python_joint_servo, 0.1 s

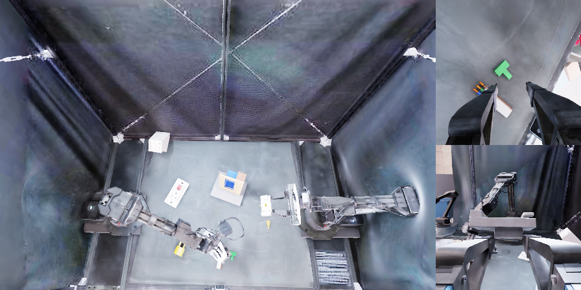R joints 0 -57 67 -6 -13 4, -11 -175 320, -4 100 3, 100 4 3, 32. L joints -20 17 15 19 23 -79, -161 -24 89, -8 -58 -81, -70 -54 46, 34. Camera -219 18 1251, 44 0 -90, 2 -100 1
right.servo_j([0.005, -1.000, 1.168, -0.097, -0.226, 0.071])
right.gripper.move(0.032)
left.servo_j([-0.347, 0.293, 0.267, 0.325, 0.407, -1.381])
left.gripper.move(0.034)

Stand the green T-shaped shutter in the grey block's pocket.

right.servo_j([0.002, -0.978, 1.192, -0.028, -0.282, 0.031])
right.gripper.move(0.000)
left.servo_j([-0.372, 0.466, -0.092, 0.217, 0.844, -1.494])
left.gripper.move(0.036)
